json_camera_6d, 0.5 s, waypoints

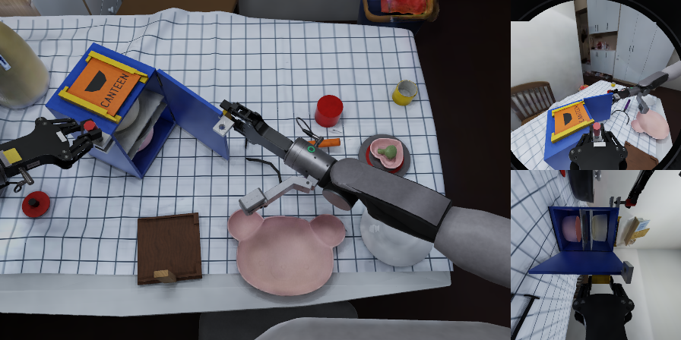R -49 -108 792, -81 -54 21, 0 -37 -93, 40. L -267 -65 672, 72 -40 57, 63 72 -29, 18. Camera 856, 0 -37 -93
{"right": {"position": [-0.049, -0.108, 0.792], "rotation": [-0.582, 0.755, -0.302, 0.002, -0.370, -0.929], "gripper": 0.040}, "left": {"position": [-0.267, -0.065, 0.672], "rotation": [0.294, -0.565, -0.771, 0.632, 0.720, -0.287], "gripper": 0.018}}

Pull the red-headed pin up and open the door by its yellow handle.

{"right": {"position": [-0.046, -0.115, 0.795], "rotation": [-0.584, 0.755, -0.300, 0.002, -0.368, -0.930], "gripper": 0.037}, "left": {"position": [-0.267, -0.058, 0.688], "rotation": [0.293, -0.567, -0.770, 0.634, 0.718, -0.287], "gripper": 0.015}}
